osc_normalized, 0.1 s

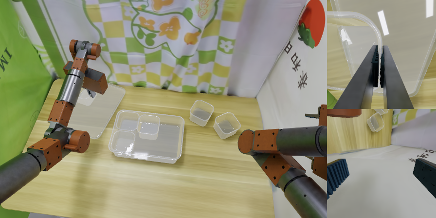R 383 -363 378, 56 0 -83, 83 0 56, 88. L 649 356 64, 2 5 -100, -27 -96 -5, 2. Camera 67 -24 953, 52 6 -85, 12 -99 0

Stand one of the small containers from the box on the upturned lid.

[0.000, 0.000, 0.000, 0.000, 0.000, 0.000, -1.00, -0.006, 0.000, -0.017, 0.000, 0.000, 0.000, 1.00]
